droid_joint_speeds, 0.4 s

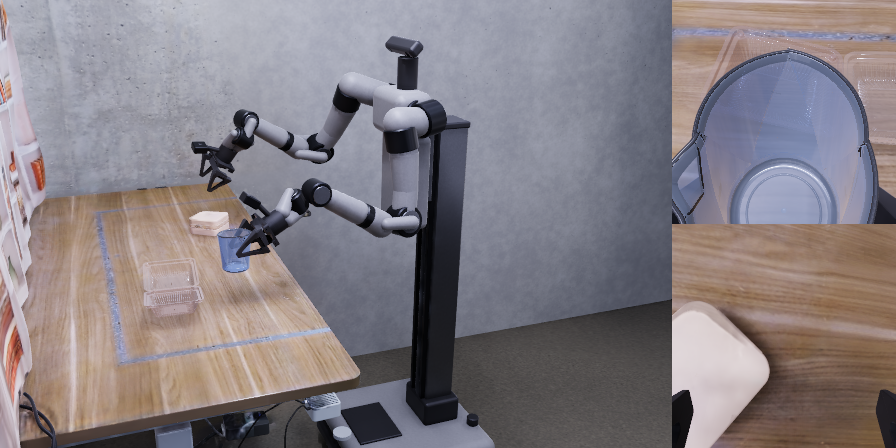R joints -15 26 1 -118 35 90 19, 581 -286 151, 56 -19 -81, 8 -96 28, 89. L joints 6 9 11 -129 7 59 -3, 606 279 139, 88 7 -47, 7 -100 -1, 61. Torso joints 699. Base. Camera 921 1877 791, -32 -88 -34, -94 34 0

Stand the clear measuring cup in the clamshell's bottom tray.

[0.00, 0.00, 0.00, 0.00, 0.00, 0.00, 0.00, 0.01, 0.00, 0.00, 0.00, 0.00, 0.00, 0.00, 0.00, 0.36, 0.000, 0.042, 0.000, 0.000]
